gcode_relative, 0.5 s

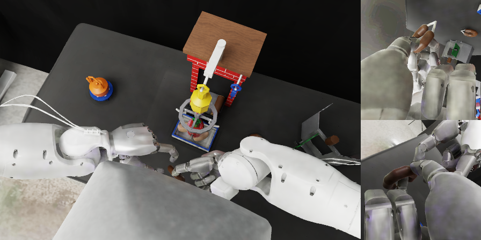R 269 24 199, -52 82 -24, -7 24 97, 13, tips -42 -87 192, -41 -106 192, -22 -77 96, -3 -81 91, 17 -87 82. L 283 53 198, -18 -63 -76, 88 -45 17, 28, tips -42 84 194, -40 119 194, -17 82 97, 2 84 90, 22 86 82. Camera 197 -12 875, 30 9 -95, 28 -96 0

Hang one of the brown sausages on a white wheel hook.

T1 G91 G1 X0.0 Y0.3 Z0.3 A0.0 B0.0 C0.0 S0.0
T2 G91 G1 X-4.1 Y-12.4 Z-15.1 A0.0 B0.5 C0.1 S0.0
T2 M100 (thumb) 3.5 6.4 -3.4
T2 M100 (index) 2.2 -6.1 -2.5
